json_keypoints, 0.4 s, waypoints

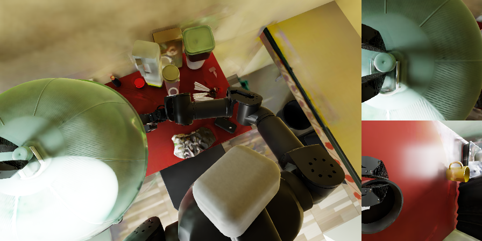R 416 262 76, 10 80 -60, 99 -6 8, 8. L 354 420 547, 1 -3 -100, -95 -31 0, 37. Camera 207 68 958, 18 -8 -98, -40 -92 0
{"right": {"points": [404.6, 166.8, 147.8, 402.5, 263.3, 75.1, 430.0, 261.5, 77.3]}, "left": {"points": [353.4, 424.3, 666.5, 327.2, 411.6, 546.6, 381.6, 429.2, 546.5]}}

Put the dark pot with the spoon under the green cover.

{"right": {"points": [405.9, 165.5, 124.7, 395.4, 262.2, 51.4, 436.9, 259.9, 54.3]}, "left": {"points": [353.3, 424.3, 666.4, 344.8, 417.3, 546.5, 363.9, 423.5, 546.4]}}
